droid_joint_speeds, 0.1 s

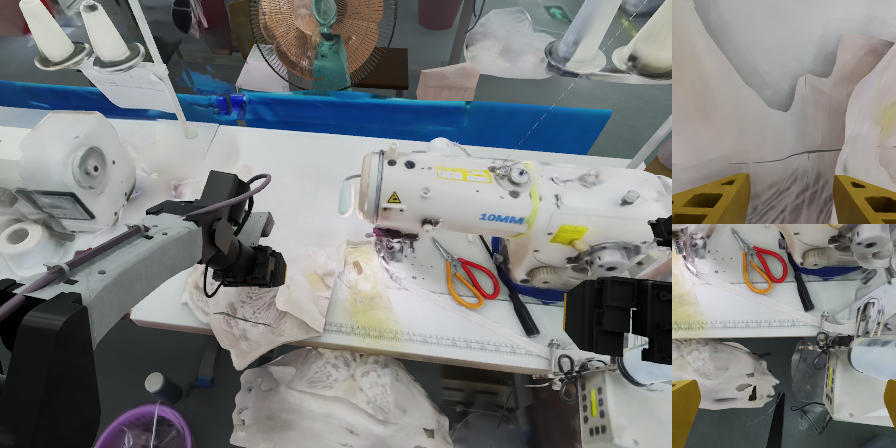R joints -13 76 98 -83 -6 -11, 274 -276 322, 49 -1 -87, -1 -100 1, 94. L joints -5 109 76 -41 13 -8, 406 162 63, 25 -24 -94, -1 -97 25, 42. Camera 94 -8 670, 59 7 -80, 13 -99 0

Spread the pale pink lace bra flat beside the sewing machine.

[0.00, 0.00, 0.00, 0.00, 0.00, 0.00, 0.00, -0.10, -0.07, -0.27, 0.14, -0.47, 0.12, 0.55]
